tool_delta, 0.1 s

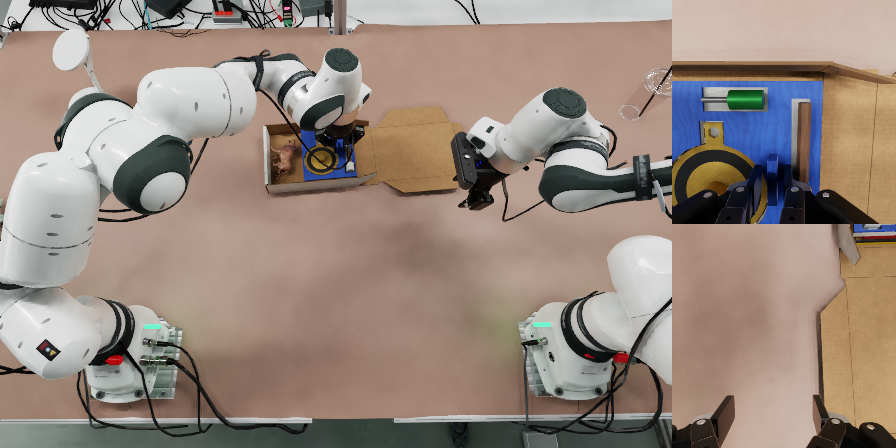R 296 899 412, -25 97 -2, -8 0 100, 70. L -2 988 593, -1 100 0, 100 1 10, 23. Camera 1037, -1 94 34, 100 1 0

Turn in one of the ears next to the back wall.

R500500500500500500501 L497498499500499500499
